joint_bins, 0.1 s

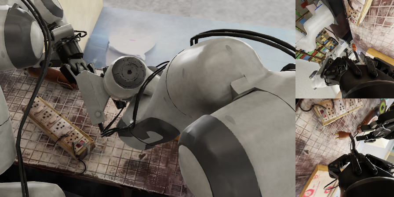R joints 42 4 -6 -144 -39 179 130, 439 148 198, 45 31 -84, 69 48 55, 11. L joints 14 33 0 -99 -27 69 113, 429 219 193, -67 -62 -40, 69 -34 -64, 50. Camera -96 -72 953, 57 11 -82, 19 -98 0

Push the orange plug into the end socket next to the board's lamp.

128 128 128 128 128 128 128 0 128 128 128 128 128 128 128 145
